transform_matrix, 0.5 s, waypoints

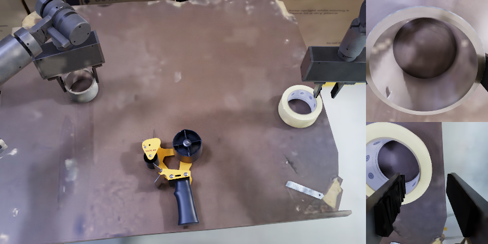R 574 -366 99, 0 0 -100, 0 -100 0, 38. L 628 289 39, -1 -1 -100, 34 -94 1, 85. Camera 2 -13 1038, 45 1 -89, 2 -100 0
right matrix: 1.000 0.002 -0.003 0.574 0.002 -1.000 -0.004 -0.366 -0.003 0.004 -1.000 0.099; gripper: 0.038
left matrix: 0.939 0.344 -0.012 0.628 0.344 -0.939 -0.010 0.289 -0.015 0.006 -1.000 0.039; gripper: 0.085

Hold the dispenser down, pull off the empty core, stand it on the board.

right matrix: 1.000 0.003 -0.003 0.574 0.003 -1.000 -0.004 -0.366 -0.003 0.004 -1.000 0.072
left matrix: 0.940 0.342 -0.013 0.628 0.342 -0.940 -0.010 0.288 -0.015 0.005 -1.000 0.039; gripper: 0.096
